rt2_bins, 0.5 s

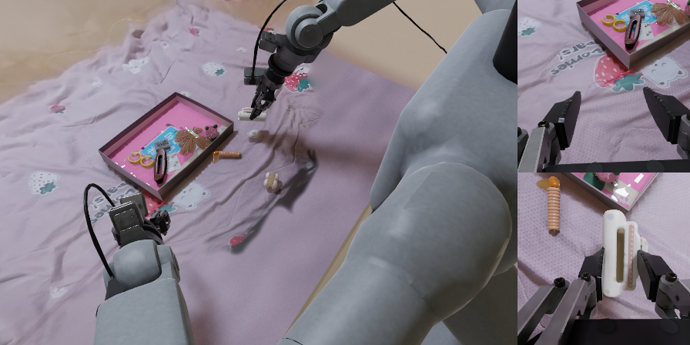R 525 -161 84, 33 22 -92, 61 -79 4, 32. L 479 281 139, 64 -37 -67, -50 -86 0, 60. Camera 18 476 858, 37 -49 -79, -79 -61 0

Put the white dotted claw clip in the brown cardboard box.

0 231 179 128 130 122 108 206 128 128 128 128 128 128 102
